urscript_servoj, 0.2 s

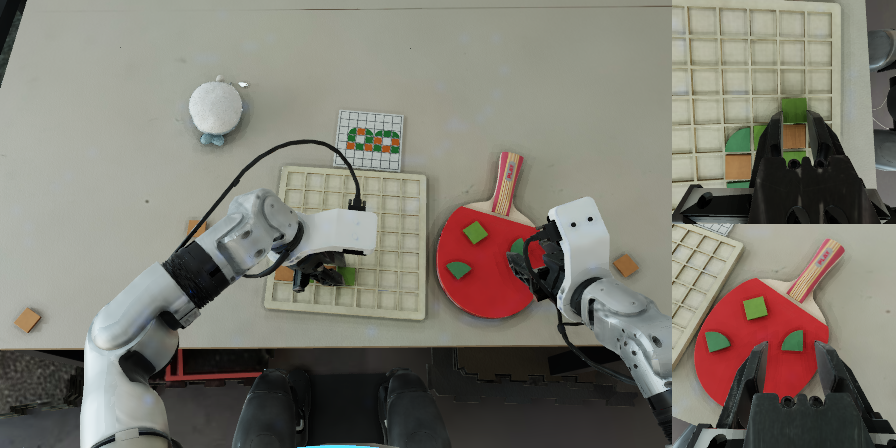R joints -1 -73 8 -10 68 36 6, 296 -260 53, 69 21 -69, 29 -96 0, 45. L joints -65 31 -62 19 -23 37 -63, 282 -7 23, -14 -53 -83, -99 8 12, 23. Camera 89 3 678, 38 -1 -93, -2 -100 0
servoj([-0.0173, -1.2745, 0.1339, -0.1815, 1.1793, 0.6221, 0.1077]) # right
rq_move(117) # right
servoj([-1.1305, 0.5392, -1.0893, 0.3338, -0.3957, 0.6375, -1.1035]) # left
rq_move(184) # left

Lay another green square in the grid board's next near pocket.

rq_move(116) # right
servoj([-1.1428, 0.5064, -1.0926, 0.3831, -0.3901, 0.6241, -1.1096]) # left
rq_move(221) # left
